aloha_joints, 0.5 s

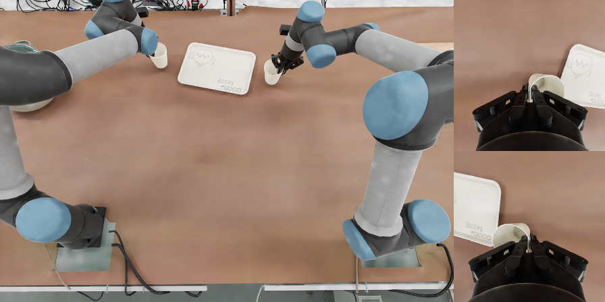R joints -165 -57 91 -125 -82 14, 601 -195 83, 0 14 -99, 1 -99 -14, 6. L joints -203 -54 85 -125 -97 -25, 686 341 87, 1 -14 -99, 2 -99 14, 6. Camera -86 10 998, 35 1 -94, 0 -100 -1
[-3.549, -0.935, 1.481, -2.181, -1.699, -0.430, 0.07, -2.883, -1.002, 1.583, -2.189, -1.431, 0.246, 0.07]

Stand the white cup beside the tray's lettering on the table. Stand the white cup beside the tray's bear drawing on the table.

[-3.548, -0.932, 1.488, -2.187, -1.700, -0.429, 0.00, -2.883, -1.002, 1.585, -2.188, -1.431, 0.245, 0.01]
